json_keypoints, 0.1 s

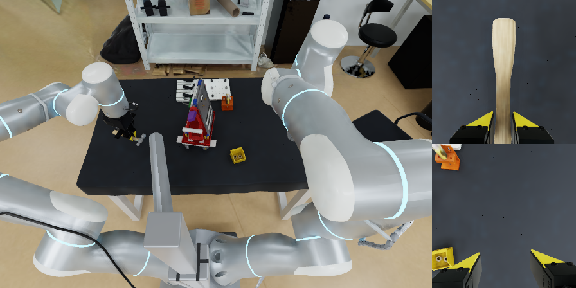R 519 -329 251, 17 3 -99, 19 -98 0, 48. L 495 334 74, 0 -2 -100, 94 -33 0, 17. Camera -115 -42 965, 55 -1 -84, 1 -100 2
{"right": {"points": [498.6, -333.2, 368.7, 512.4, -296.0, 250.5, 525.3, -362.8, 250.5]}, "left": {"points": [495.0, 336.0, 194.1, 511.9, 328.0, 74.2, 477.2, 340.3, 74.1]}}

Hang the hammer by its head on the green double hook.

{"right": {"points": [498.8, -333.0, 368.8, 512.6, -295.9, 250.6, 525.5, -362.8, 250.7]}, "left": {"points": [500.5, 333.7, 200.6, 507.4, 320.9, 81.0, 488.6, 327.5, 80.9]}}
